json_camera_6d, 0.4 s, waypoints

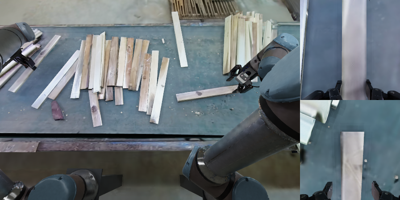R 447 -75 819, -21 46 86, 17 89 -43, 72. L -709 -196 884, 2 44 90, -95 -28 15, 45. Camera 767, -1 -43 -90
{"right": {"position": [0.447, -0.075, 0.819], "rotation": [0.964, -0.054, 0.261, 0.166, 0.887, -0.430], "gripper": 0.072}, "left": {"position": [-0.709, -0.196, 0.884], "rotation": [-0.314, 0.856, -0.410, -0.949, -0.276, 0.150], "gripper": 0.045}}

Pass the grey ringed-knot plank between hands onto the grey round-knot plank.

{"right": {"position": [0.447, -0.075, 0.819], "rotation": [0.964, -0.054, 0.262, 0.166, 0.887, -0.430], "gripper": 0.072}, "left": {"position": [-0.710, -0.199, 0.877], "rotation": [-0.315, 0.858, -0.406, -0.949, -0.278, 0.148], "gripper": 0.005}}
